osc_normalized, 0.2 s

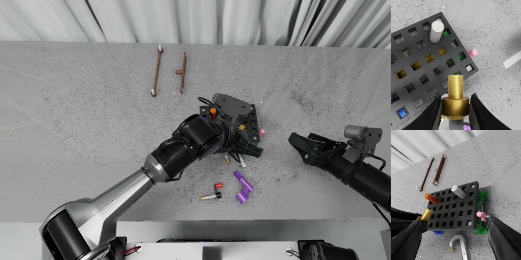R 259 -195 200, 74 50 -46, 20 -81 -55, 62. L 288 -51 139, 38 -46 -80, -49 -83 24, 26. Camera 61 52 740, 37 0 -93, 2 -100 0

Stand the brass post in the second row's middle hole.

[-0.021, 0.176, 0.031, 0.125, 0.139, 0.092, -0.11, -0.102, 0.064, 0.065, -0.058, -0.115, -0.189, 1.00]
